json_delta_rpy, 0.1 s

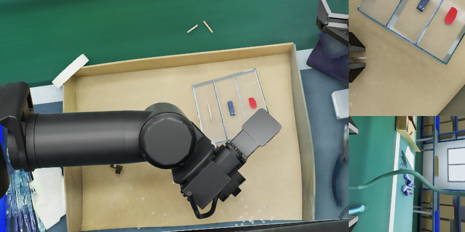R 464 -217 122, 95 16 -27, 17 -99 0, 107. L 169 43 17, 0 0 -100, -78 -63 0, 17. Camera 152 -16 854, 16 17 -97, -9 -98 -18

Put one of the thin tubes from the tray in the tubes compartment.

{"left": {"position": {"x": 0.8, "y": -0.1, "z": 1.5}, "rotation": {"roll": 0.0, "pitch": -0.2, "yaw": -0.1}, "grip": 0.14}}
